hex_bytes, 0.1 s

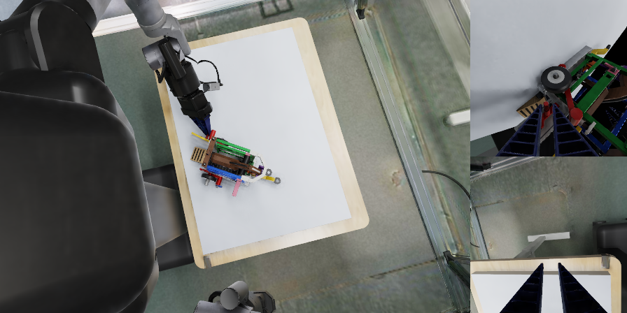R 48 842 -237, 22 96 -16, -97 21 -12, 23. L -89 939 238, 38 68 -63, 67 -67 -32, 17. Camera 995, 0 99 17, 100 0 0

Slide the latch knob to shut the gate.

800800800800800800C908008008008037FF808E10
